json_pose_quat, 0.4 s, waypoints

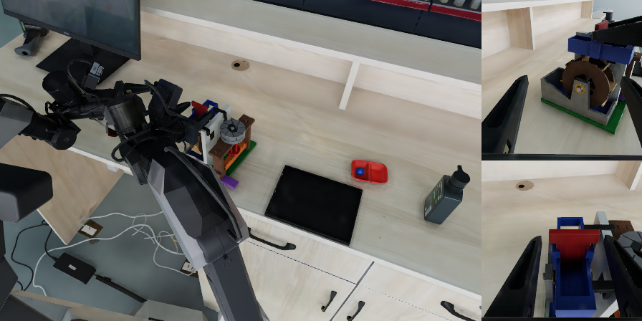R 411 -130 160, 91 -37 -18, -37 -93 4, 51. L 440 0 138, 19 -97 17, -98 -19 1, 80. Camera -140 -330 704, 62 11 -78, 20 -98 2
{"right": {"position": [0.411, -0.130, 0.160], "rotation": [0.135, 0.755, -0.133, 0.627], "gripper": 0.051}, "left": {"position": [0.440, 0.000, 0.138], "rotation": [0.488, 0.500, -0.407, 0.587], "gripper": 0.080}}

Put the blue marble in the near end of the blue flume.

{"right": {"position": [0.390, -0.123, 0.175], "rotation": [0.129, 0.751, -0.141, 0.632], "gripper": 0.052}}
